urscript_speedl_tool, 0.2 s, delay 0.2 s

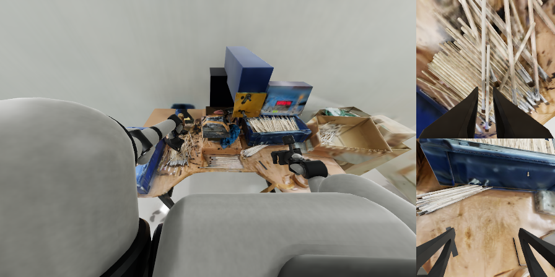R 409 528 395, 10 64 76, 98 -19 3, 90. L -200 608 482, 1 100 0, 87 -1 -49, 20. Base. Camera 643, 0 72 70, 100 0 0

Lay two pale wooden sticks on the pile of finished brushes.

speedl(in_tool([0.000, 0.000, 0.000, 0.00, 0.00, 0.00]), a=5) # right
rq_move(2) # right
speedl(in_tool([-0.022, 0.067, -0.195, 0.00, 0.03, 0.29]), a=5) # left
rq_move(20) # left
set_base([0.000, 0.000, 0.00])
